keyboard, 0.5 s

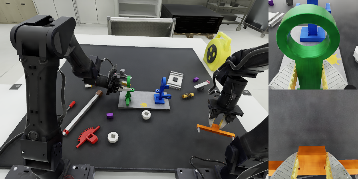R 332 452 326, -7 97 -25, 95 -1 -31, 25. L -14 431 516, 97 26 0, 0 1 -100, 22. Camera 522, 2 65 76, 100 -4 0

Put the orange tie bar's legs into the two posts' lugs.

R> a17 r50 w18 i11 q10 l13 x25 L> x2
